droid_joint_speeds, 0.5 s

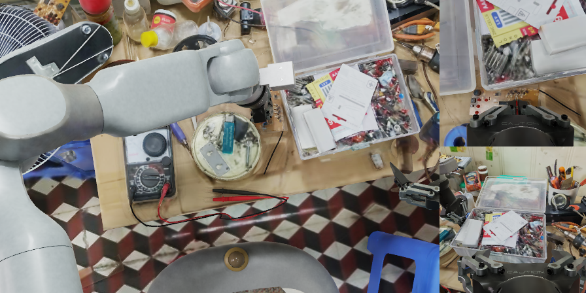R joints -107 80 73 134 12 -34 -47, 296 -331 215, 77 21 -60, 26 -97 -1, 101. L joints 157 80 -91 -78 -61 36 22, 442 -107 52, -1 -31 -95, -100 4 0, 4. Camera 168 34 1165, 19 -2 -98, -12 -99 0

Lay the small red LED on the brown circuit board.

[0.00, 0.00, 0.00, 0.00, 0.00, 0.00, 0.00, 0.00, -0.05, 0.04, 0.09, 0.00, -0.10, -0.05, -0.03, 0.85]
